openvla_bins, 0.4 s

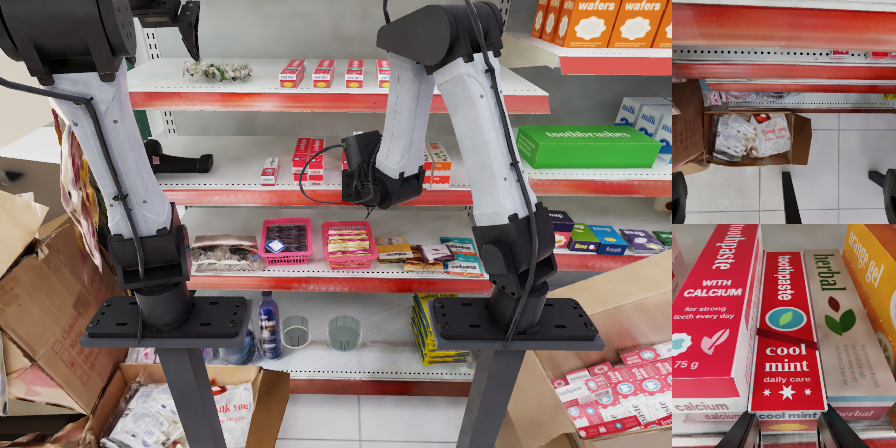R 65 -92 904, 3 -18 98, 100 0 -3, 30. L -270 -267 646, 3 53 85, 100 -4 -2, 98. Camera 414, -1 -85 -52

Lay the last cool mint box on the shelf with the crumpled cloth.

134 126 101 134 135 135 62 128 128 128 128 128 128 255
